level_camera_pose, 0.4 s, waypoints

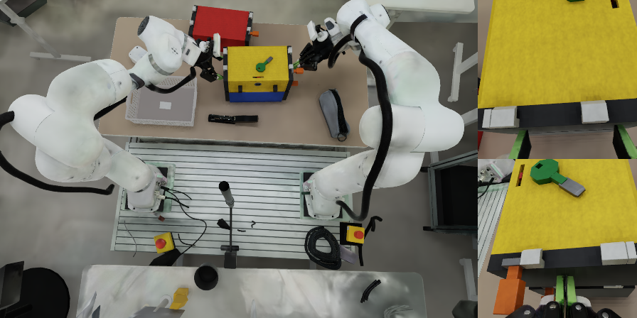R 222 994 600, -76 63 -18, -2 25 97, 0. L -70 1000 592, 66 75 1, 1 0 -100, 78. Camera 1164, 0 98 22, 100 0 0
R555749400424563482498525597000 L482750398566575501501500400078

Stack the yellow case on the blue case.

R550742400423562483499526597000 L487744398568574500500500400077
